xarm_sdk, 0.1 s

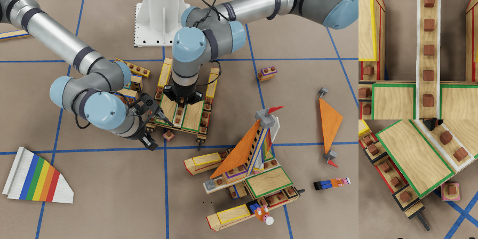R 573 -76 72, -17 20 -97, 77 63 0, 82. L 468 54 92, 0 0 -100, 27 96 0, 14. Camera 851 -9 816, -41 6 -91, 5 100 5
right.set_servo_cartesian([573.2, -75.6, 72.4, -179.9, -15.1, 129.4])
right.set_gripper_position(793)
left.set_servo_cartesian([467.5, 53.9, 91.7, -179.9, -0.2, 164.6])
left.set_gripper_position(131)

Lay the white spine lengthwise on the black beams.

right.set_servo_cartesian([573.1, -75.5, 72.4, -179.9, -15.1, 129.3])
right.set_gripper_position(789)
left.set_servo_cartesian([466.5, 56.6, 88.6, -180.0, -0.3, 164.6])
left.set_gripper_position(1)
